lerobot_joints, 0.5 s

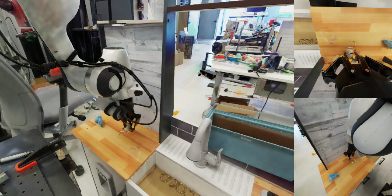R joints 19 57 -2 -100 1 163 10, 611 190 48, 7 1 -100, -14 99 0, 39. Camera 320 -228 466, 61 63 -48, 71 -71 -2
{"j1.pos": 19.4, "j2.pos": 57.3, "j3.pos": -2.5, "j4.pos": -99.9, "j5.pos": 0.7, "j6.pos": 162.6, "j7.pos": 9.7, "grip.pos": 44}

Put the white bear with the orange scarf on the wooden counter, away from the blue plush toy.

{"j1.pos": 19.0, "j2.pos": 63.4, "j3.pos": -2.5, "j4.pos": -93.6, "j5.pos": 0.9, "j6.pos": 162.0, "j7.pos": 10.1, "grip.pos": 1}
